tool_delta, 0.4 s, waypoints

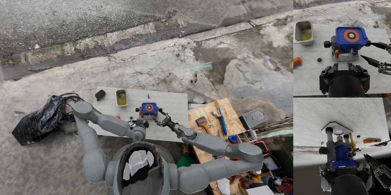R 95 1149 339, -69 39 61, -70 -12 -71, 78. L -4 1162 293, 11 86 50, 99 -9 -7, 31. Camera 1553, 1 92 39, 100 -1 0

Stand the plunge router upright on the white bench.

R472480508474484493507 L517481508512504498499
